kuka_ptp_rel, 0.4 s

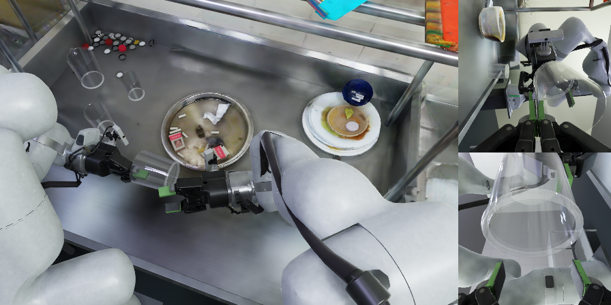R joints 56 27 -17 -125 105 90 -59, 270 260 226, -47 88 0, -1 0 -100, 88. L joints 40 31 6 -128 -48 69 77, 336 354 187, 0 -100 6, 0 6 100, 4. Camera 1 -10 974, 51 18 -84, 33 -94 0

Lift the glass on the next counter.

R: PTP_REL {A1 -0.08, A2 0.38, A3 0.09, A4 0.24, A5 0.06, A6 -0.13, A7 -0.25}
R: GRIP(87.6)
L: PTP_REL {A1 0.07, A2 -0.04, A3 -0.05, A4 0.01, A5 0.00, A6 -0.01, A7 -0.06}
L: GRIP(0.0)
